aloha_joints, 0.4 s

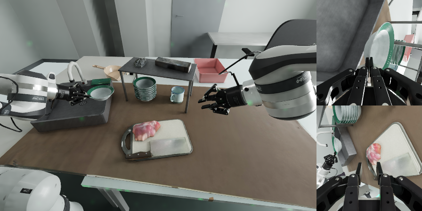R joints 9 -34 17 -155 79 142 -6, 401 -127 239, 34 72 -60, -26 -54 -80, 30. L joints -3 -20 19 -150 -72 142 23, 501 489 166, 64 -46 -61, 49 -37 79, 4. Camera -73 3 623, 75 11 -65, 12 -99 -2
[-0.047, -0.344, 0.329, -2.621, -1.259, 2.483, 0.408, 0.04, 0.158, -0.600, 0.289, -2.705, 1.383, 2.474, -0.097, 0.34]

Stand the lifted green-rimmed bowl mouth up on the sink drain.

[0.033, -0.057, 0.484, -2.400, -1.302, 2.355, 0.505, 0.00, 0.152, -0.600, 0.286, -2.705, 1.381, 2.469, -0.097, 0.35]
